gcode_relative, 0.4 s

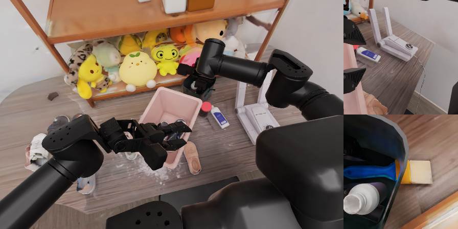R 534 -36 27, -5 3 -100, 87 -50 -6, 42. L 253 118 250, 14 -80 -58, -54 43 -72, 44. Camera 70 200 781, 46 -9 -88, -19 -98 0

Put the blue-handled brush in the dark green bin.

T1 G91 G1 X2.5 Y1.3 Z-5.3 A0.9 B0.0 C0.5 S43.7
T2 G91 G1 X0.0 Y0.0 Z0.0 A0.0 B0.0 C0.0 S45.1
